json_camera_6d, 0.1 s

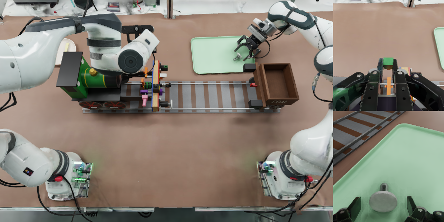R 445 -338 1206, -59 61 52, -56 -78 28, 76. L -107 -283 883, -2 -41 91, 100 -2 1, 15. Camera 1039, -1 -35 -94
{"right": {"position": [0.445, -0.338, 1.206], "rotation": [-0.579, 0.122, -0.806, -0.559, -0.779, 0.284], "gripper": 0.076}, "left": {"position": [-0.107, -0.283, 0.883], "rotation": [-0.018, -0.912, -0.410, 1.000, -0.024, 0.009], "gripper": 0.015}}

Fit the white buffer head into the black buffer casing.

{"right": {"position": [0.447, -0.337, 1.205], "rotation": [-0.581, 0.119, -0.805, -0.561, -0.775, 0.291], "gripper": 0.076}, "left": {"position": [-0.107, -0.283, 0.883], "rotation": [-0.018, -0.912, -0.409, 1.000, -0.024, 0.010], "gripper": 0.000}}
